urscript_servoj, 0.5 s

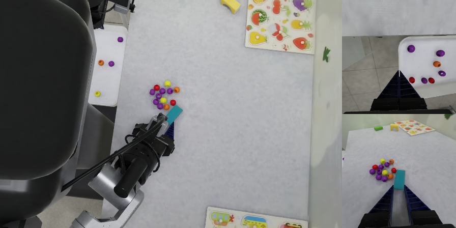R joints -3 -33 56 -111 -23 29 -105, 204 58 16, 32 75 -58, 92 -39 0, 30. L joints 61 34 5 -121 47 49 104, -48 355 -26, 9 -12 -99, 0 -99 13, 2. Camera 230 -78 923, -2 17 -98, 99 12 0
servoj([-0.0546, -0.5782, 0.9748, -1.9385, -0.4051, 0.4977, -1.8312]) # right
rq_move(181) # right
servoj([1.0669, 0.6016, 0.0863, -2.1046, 0.8248, 0.8584, 1.8184]) # left
rq_move(250) # left

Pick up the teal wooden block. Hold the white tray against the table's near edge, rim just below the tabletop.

servoj([-0.1417, -0.4917, 1.0870, -1.8893, -0.4211, 0.5531, -1.8846]) # right
rq_move(255) # right
servoj([1.0669, 0.6014, 0.0863, -2.1060, 0.8243, 0.8609, 1.8160]) # left
rq_move(255) # left
